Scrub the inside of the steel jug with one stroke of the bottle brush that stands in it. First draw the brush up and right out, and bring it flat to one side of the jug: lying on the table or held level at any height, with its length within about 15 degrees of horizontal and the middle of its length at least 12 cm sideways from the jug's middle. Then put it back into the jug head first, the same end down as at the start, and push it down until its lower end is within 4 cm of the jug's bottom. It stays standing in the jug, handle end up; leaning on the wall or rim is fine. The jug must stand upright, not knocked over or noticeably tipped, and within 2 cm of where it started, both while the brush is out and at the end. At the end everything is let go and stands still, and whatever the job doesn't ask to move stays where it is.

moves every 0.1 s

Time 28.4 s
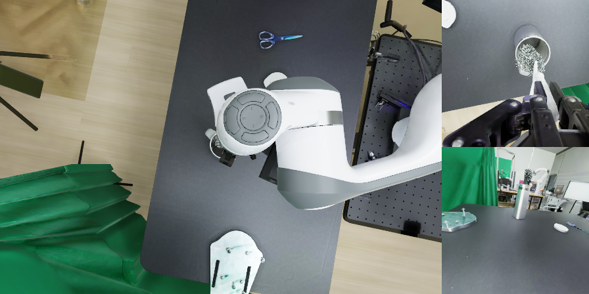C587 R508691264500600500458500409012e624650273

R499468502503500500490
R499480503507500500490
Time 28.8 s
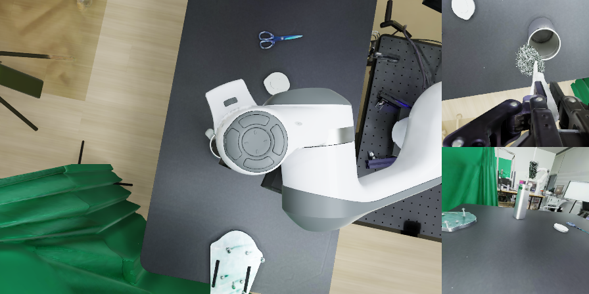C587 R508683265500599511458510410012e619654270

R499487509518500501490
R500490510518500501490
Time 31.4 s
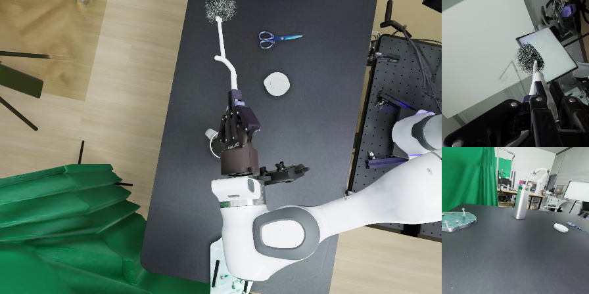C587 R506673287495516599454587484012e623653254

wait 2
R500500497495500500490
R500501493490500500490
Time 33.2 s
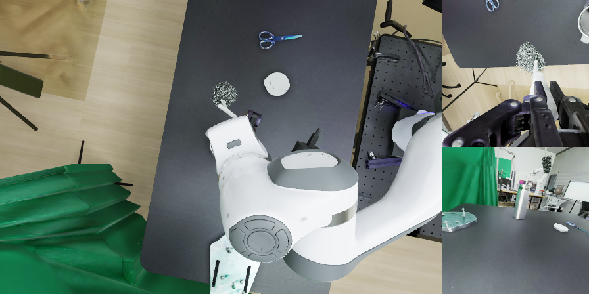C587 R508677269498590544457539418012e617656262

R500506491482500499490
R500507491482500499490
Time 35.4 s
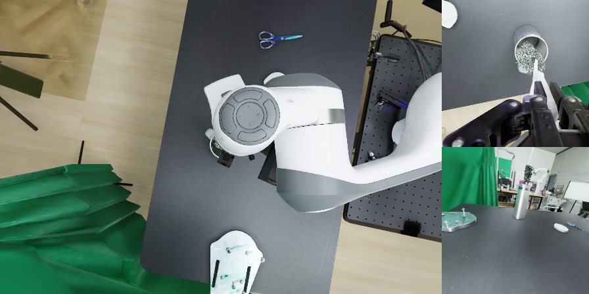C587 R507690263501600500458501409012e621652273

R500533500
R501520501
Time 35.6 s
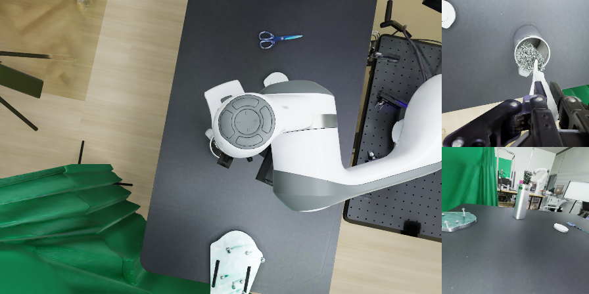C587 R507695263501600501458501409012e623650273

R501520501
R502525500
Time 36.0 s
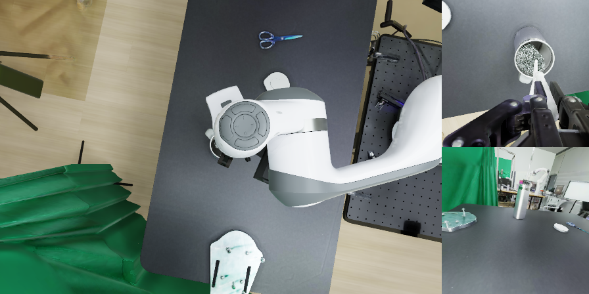C587 R507707263501600501458501409012e626648273

R501531500
R501532501
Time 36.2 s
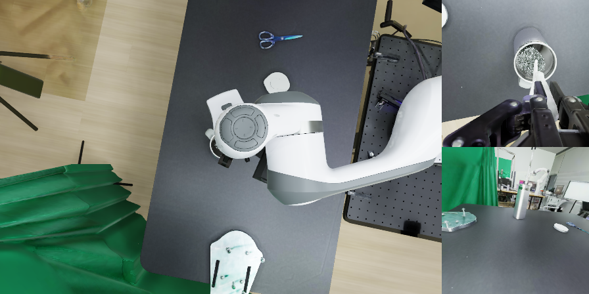C587 R507715263501600501458501409012e627648273

R500534501
R500533500
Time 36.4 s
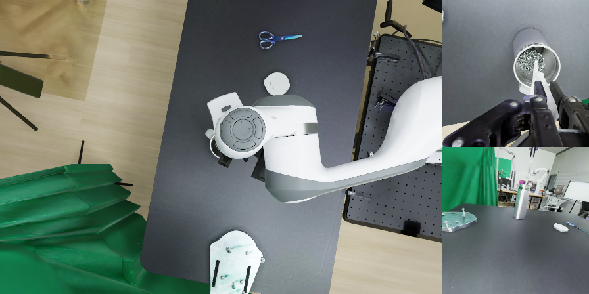C587 R507723263501600501458501409012e627648273

R500532500
R500532501
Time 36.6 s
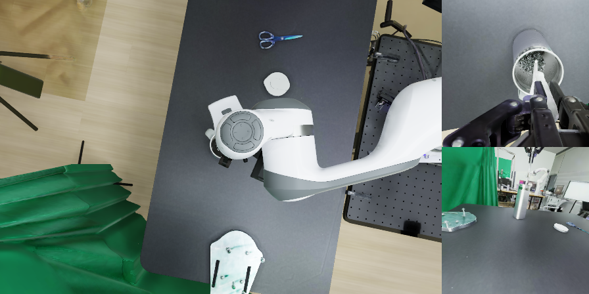C587 R507730263501600501458501409012e627648274

R500534501
R499533501
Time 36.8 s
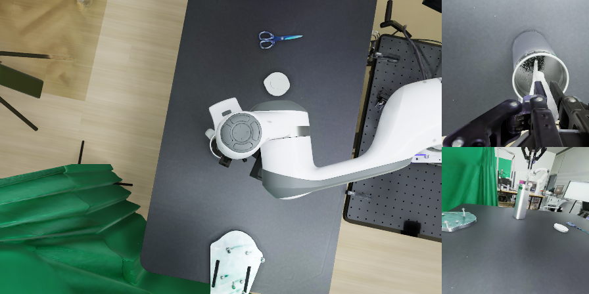C587 R508737263501600500458501409012e626649274

R499529501
R499525502
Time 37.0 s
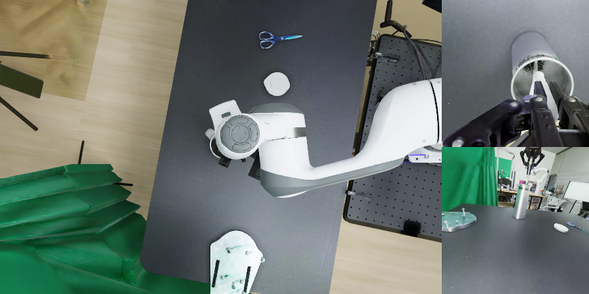C587 R507742263501600500458500409012e625649274

R500516502
R499509501
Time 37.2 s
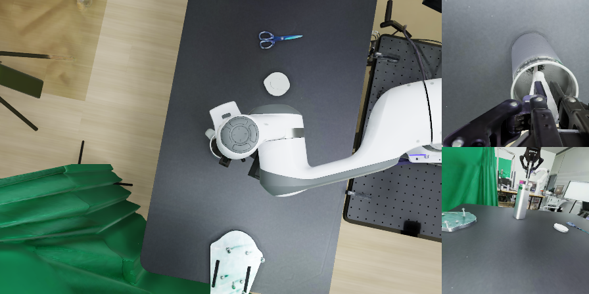C587 R507746263500600500458500409012e624650274

R499502501501500500532
R500500501501500500532
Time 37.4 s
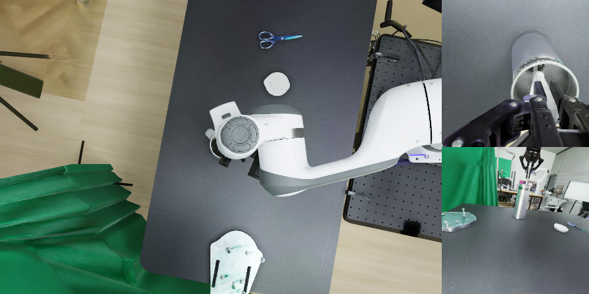C587 R507746263500600501458501409017e624650274

R500500501501500500532
R500500501500500500522
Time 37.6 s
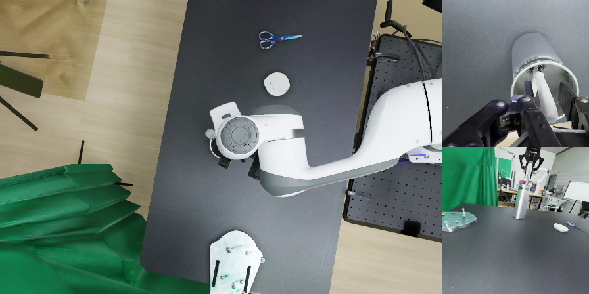C587 R507746263500600501458501409037e624650274

R500500501500500500512
hold
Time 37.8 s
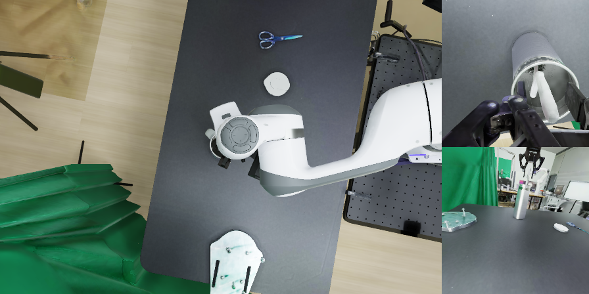C587 R507746263500600501458501409045e624650274

hold
hold
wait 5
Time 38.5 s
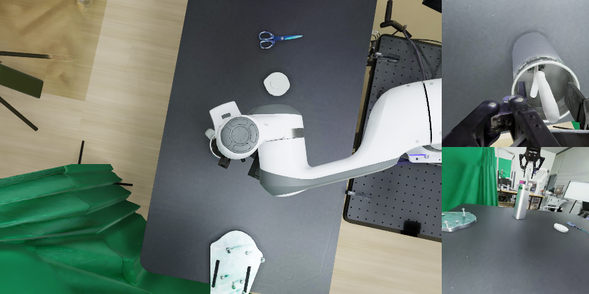C587 R507747263500600501458501409044e624650274

R500486500500500500522
R500472500500500500522
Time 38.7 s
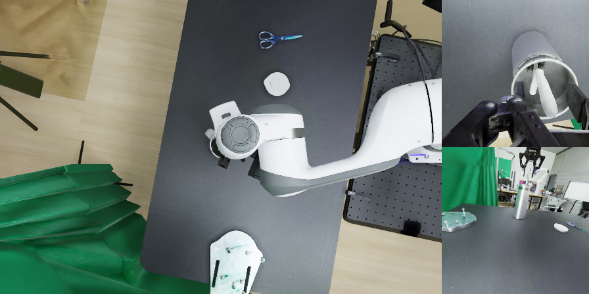C587 R507743263500600501458501409052e625649274

R501456500500500500537
R501452499500500499527
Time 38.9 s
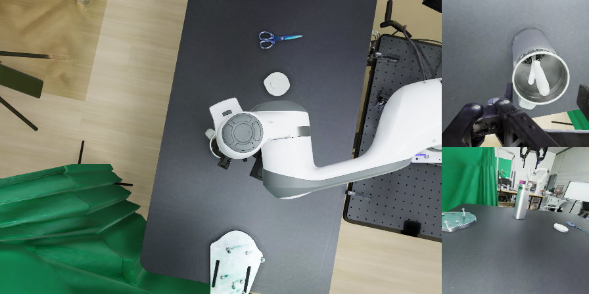C587 R507736263499600501458500409066e626648274

R501455499500500499524
R500459500500500499515
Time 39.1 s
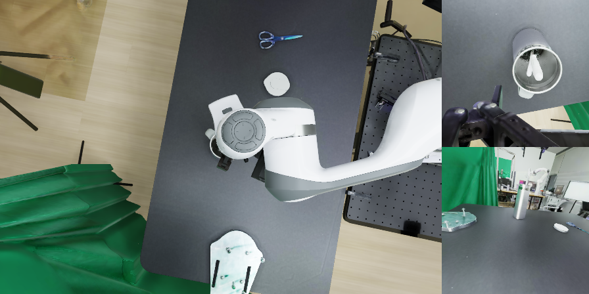C587 R507724263500600501458501409088e628648273

R500479500500500500505
R500495500
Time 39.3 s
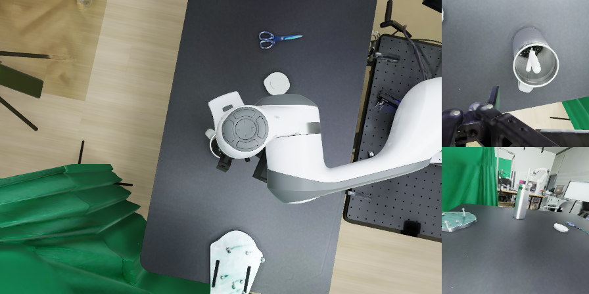C587 R507719263500600501458500409091e628647273

R500505500
hold
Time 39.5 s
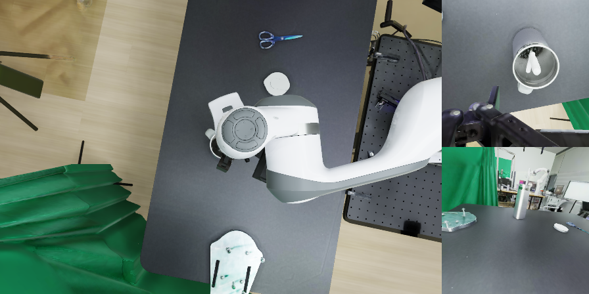C587 R507721263500600501458500409091e628647273

hold
hold
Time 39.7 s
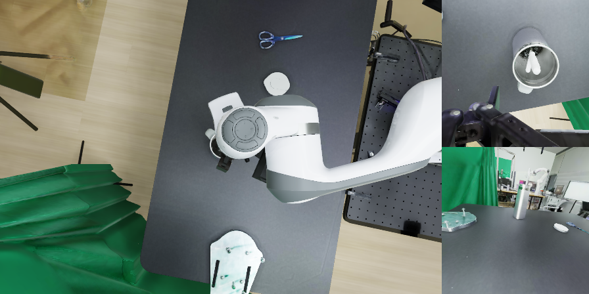C587 R507720263500600501458500409091e628647273

hold
hold
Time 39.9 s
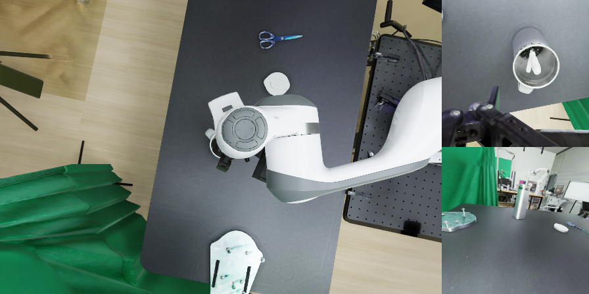C587 R507720263500600501458500409091e628647273

hold
hold
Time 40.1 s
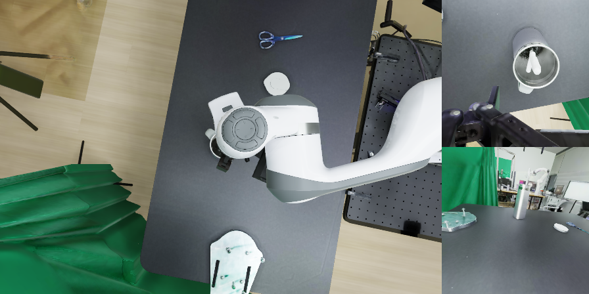C587 R507720263500600501458501409091e628647273

hold
hold
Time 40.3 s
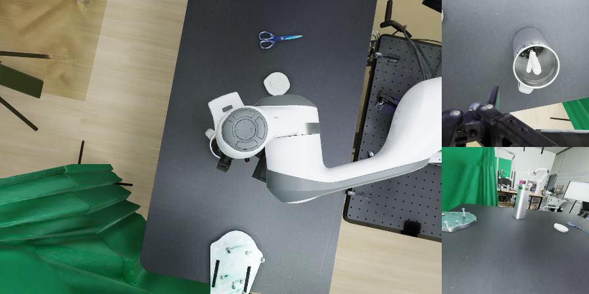C587 R507720263500600501458501409091e628647273

hold
hold
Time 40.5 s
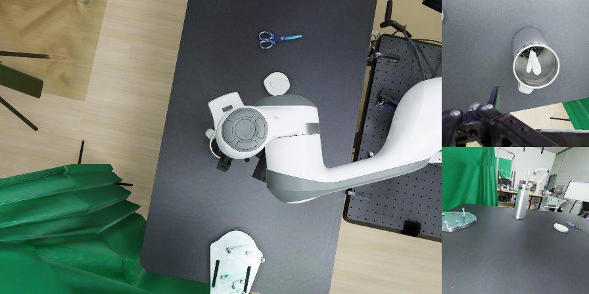C587 R507720263500600501458501409091e628647273

hold
hold
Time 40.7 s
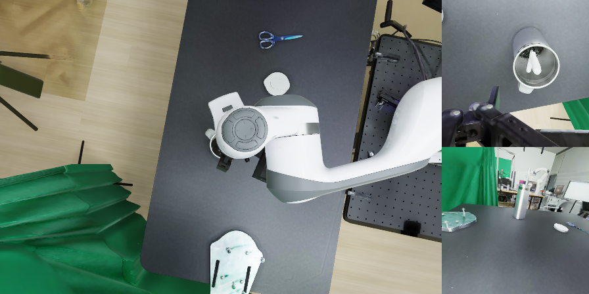C587 R507720263500600501458501409091e628647273

done
